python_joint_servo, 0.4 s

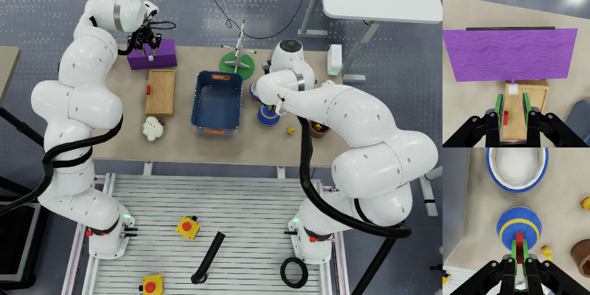R joints 8 -6 13 -134 4 126 8, 444 -230 106, -1 0 -100, 22 -98 0, 11. L joints -19 27 13 -85 -8 110 -10, 679 298 132, 0 0 -100, 13 -99 0, 36. Camera -184 -23 1149, 39 0 -92, 3 -100 2
right.servo_j([0.145, -0.099, 0.231, -2.338, 0.063, 2.206, 0.137])
right.gripper.move(0.011)
left.servo_j([-0.323, 0.463, 0.228, -1.484, -0.134, 1.928, -0.175])
left.gripper.move(0.036)

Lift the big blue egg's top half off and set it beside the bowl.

right.servo_j([0.147, -0.060, 0.236, -2.354, 0.040, 2.259, 0.158])
right.gripper.move(0.000)
left.gripper.move(0.035)
